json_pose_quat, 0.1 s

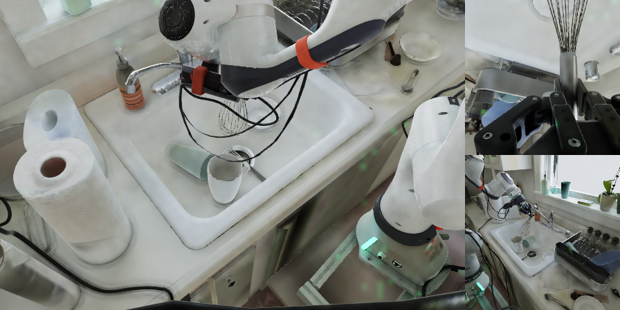R 481 57 203, 26 -62 -74, 89 44 -6, 19. Camera -37 519 796, 44 -37 -82, -64 -77 0
{"arm": {"position": [0.481, 0.057, 0.203], "rotation": [0.290, 0.482, 0.799, -0.213], "gripper": 0.019}}

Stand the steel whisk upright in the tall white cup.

{"arm": {"position": [0.468, 0.081, 0.221], "rotation": [0.353, 0.480, 0.765, -0.243], "gripper": 0.000}}
